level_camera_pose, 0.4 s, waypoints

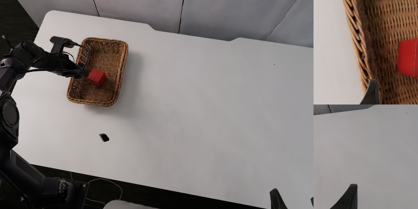R 326 551 -38, 4 51 86, 98 16 -14, 99. L -295 719 385, 28 92 27, 93 -19 -32, 71. Camera 833, 0 94 33, 100 0 0
R582638240504551586598516486099 L426680346528592527593481468071

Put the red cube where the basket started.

L432678343521594528591492459081
